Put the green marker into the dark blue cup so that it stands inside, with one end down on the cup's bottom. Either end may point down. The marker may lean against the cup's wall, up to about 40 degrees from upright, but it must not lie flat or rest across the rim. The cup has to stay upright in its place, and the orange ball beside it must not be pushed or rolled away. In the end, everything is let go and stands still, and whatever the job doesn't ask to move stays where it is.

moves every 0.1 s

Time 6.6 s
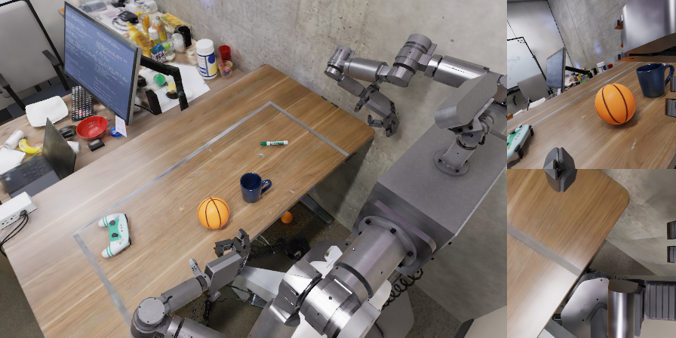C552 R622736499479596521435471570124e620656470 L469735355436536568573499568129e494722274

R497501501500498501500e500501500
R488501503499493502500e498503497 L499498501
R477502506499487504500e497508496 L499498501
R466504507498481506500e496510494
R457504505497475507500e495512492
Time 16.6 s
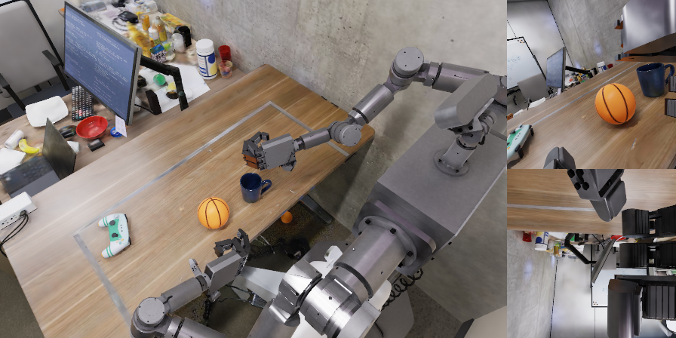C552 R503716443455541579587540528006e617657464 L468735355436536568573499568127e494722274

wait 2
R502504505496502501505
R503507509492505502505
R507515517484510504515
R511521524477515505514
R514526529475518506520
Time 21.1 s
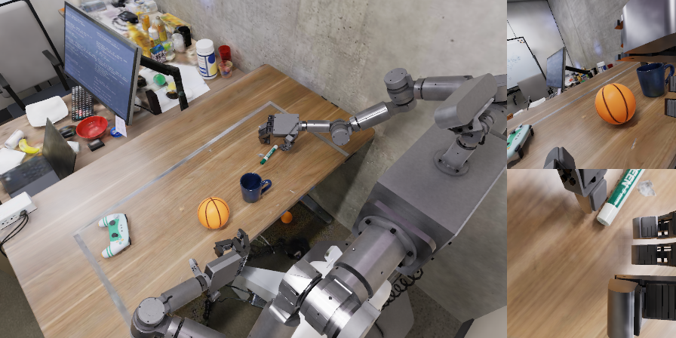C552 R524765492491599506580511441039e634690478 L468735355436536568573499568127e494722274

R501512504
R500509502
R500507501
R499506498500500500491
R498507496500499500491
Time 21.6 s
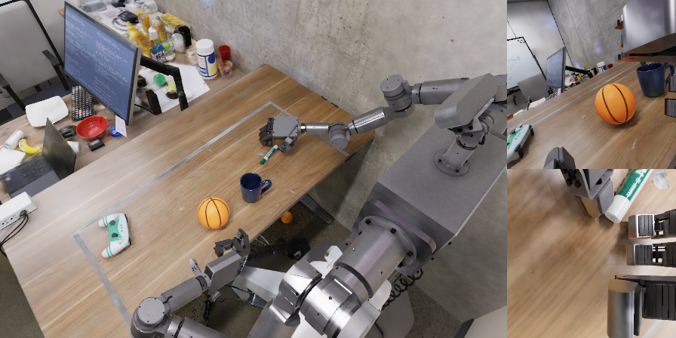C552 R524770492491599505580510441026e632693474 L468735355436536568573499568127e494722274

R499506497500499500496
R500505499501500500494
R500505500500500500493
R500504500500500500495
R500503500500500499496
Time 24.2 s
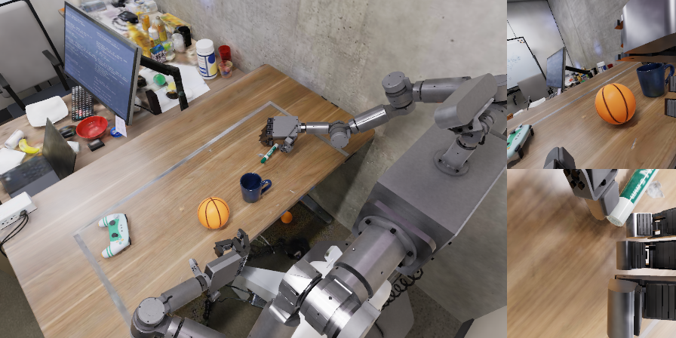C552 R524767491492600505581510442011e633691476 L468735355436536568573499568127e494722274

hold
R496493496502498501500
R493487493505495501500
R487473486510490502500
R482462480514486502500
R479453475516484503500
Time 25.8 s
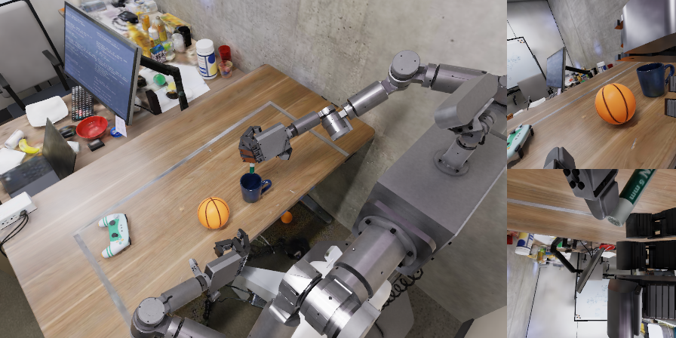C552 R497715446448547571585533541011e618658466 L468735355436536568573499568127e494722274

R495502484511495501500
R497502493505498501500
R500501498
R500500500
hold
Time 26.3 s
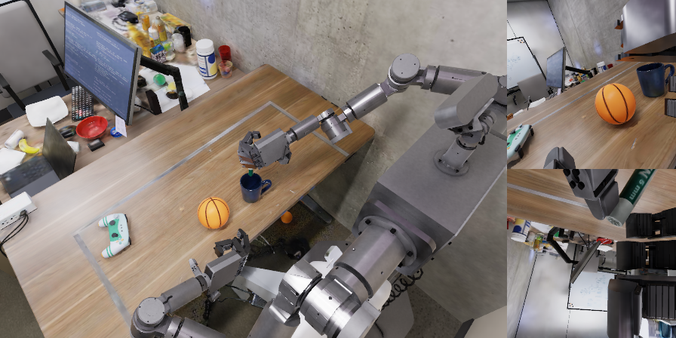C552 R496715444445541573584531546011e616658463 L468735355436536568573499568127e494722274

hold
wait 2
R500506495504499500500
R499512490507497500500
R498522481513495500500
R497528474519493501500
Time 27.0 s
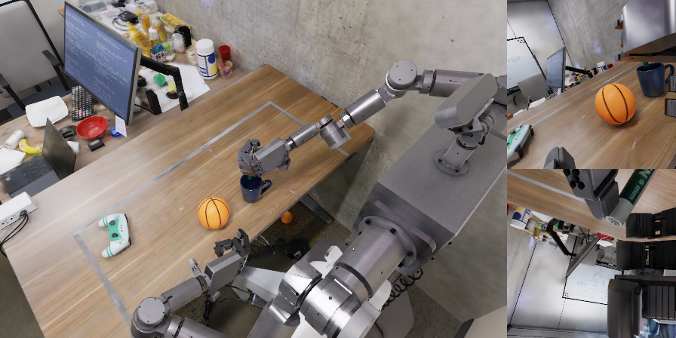C552 R495722439441529576581523554011e614662460 L468735355436536568573499568127e494722274

R498531472518493500500
R499530473518493500500
R500526476515494500500
R501522480512496500500
R500515485509497501500
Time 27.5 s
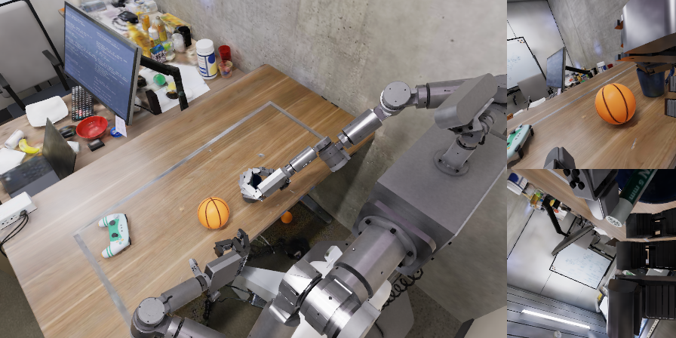C552 R495736427433507574575506566011e611672450 L468735355436536568573499568127e494722274

R501512488506497500500
R500506494503499500500
R500502498
R500500500500500500505
hold
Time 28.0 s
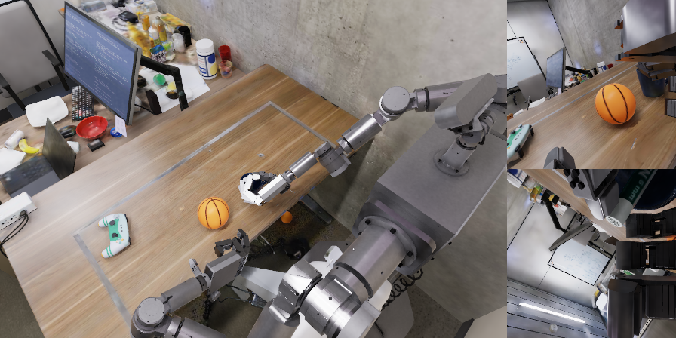C552 R495738425432504573573504568011e611674448 L468735355436536568573499568127e494722274

hold
hold
hold
R500500500500500500533
R500500500500500500533
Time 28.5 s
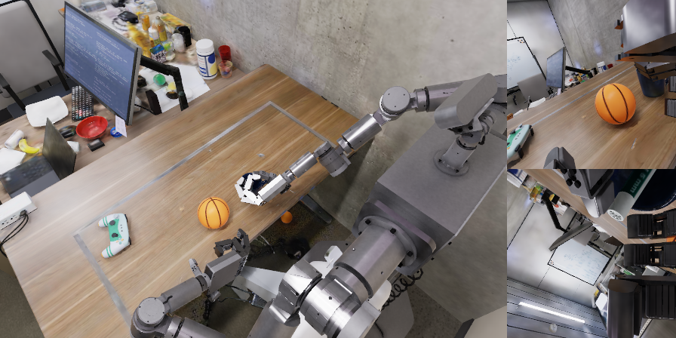C552 R495738425432504573573503568024e611674448 L468735355436536568573499568127e494722274

R500500500500500500512
hold
hold
hold
R501497500500500500506
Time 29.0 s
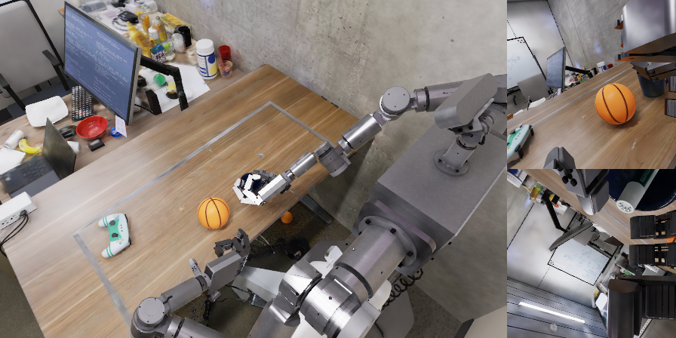C552 R495738425432504573573503568035e611674448 L468735355436536568573499568127e494722274

R501493500500500500506
R503484500500500500518
R504478501501500499516
R511476504500500499535
R517477506500499499529
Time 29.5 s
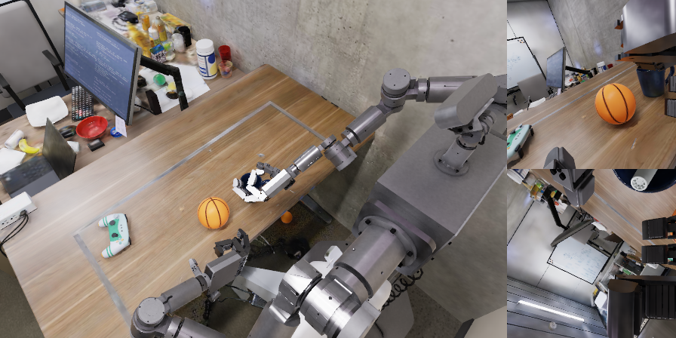C552 R499728424431505572572503569076e615671457 L468735355436536568573499568127e494722274

R522477508499499499540
R526479506500499499529
R527481503500499500526
R528484502500499500515
R521489502500499500507
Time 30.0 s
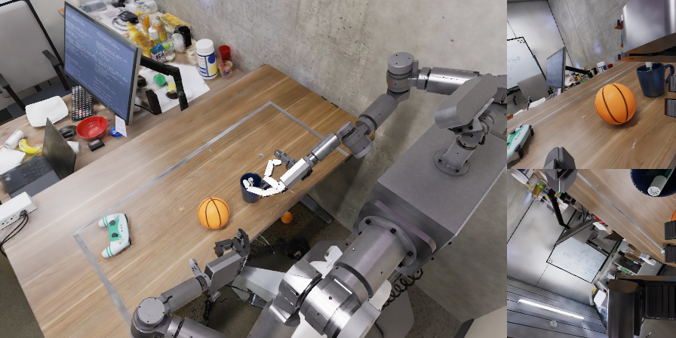C552 R513718425429506570571502571122e623672473 L468735355436536568573499568127e494722274

R513492502
R506496500
R502499500e500495501
Re499495500
hold
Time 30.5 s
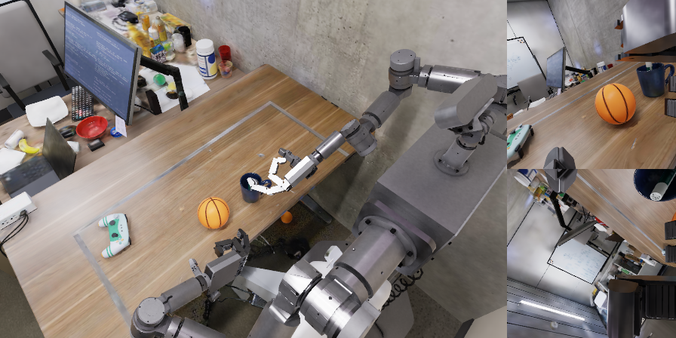C552 R516718426430507571571502570122e625672476 L468735355436536568573499568127e494722274

hold
hold
hold
hold
hold
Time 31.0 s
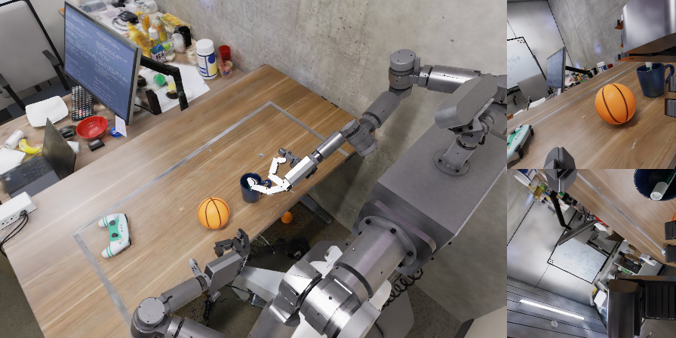C552 R515717426430507571571502570122e625672476 L468735355436536568573499568127e494722274

hold
hold
hold
hold
hold
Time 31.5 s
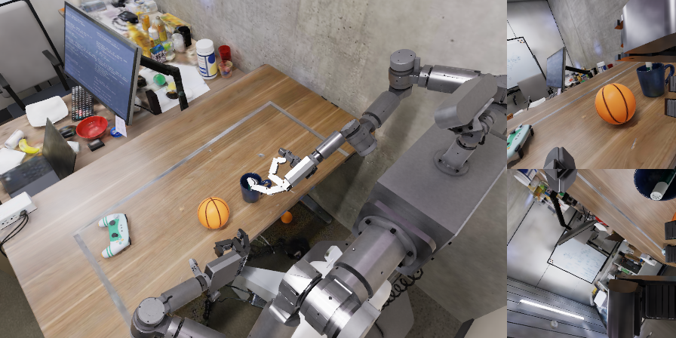C552 R515717426430507571571502570122e625672476 L468735355436536568573499568127e494722274

hold
hold
hold
hold
hold
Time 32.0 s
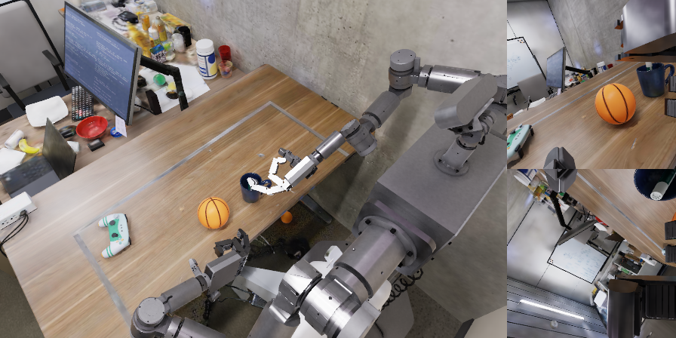C552 R515717426430507571571502570122e625672476 L468735355436536568573499568127e494722274

done
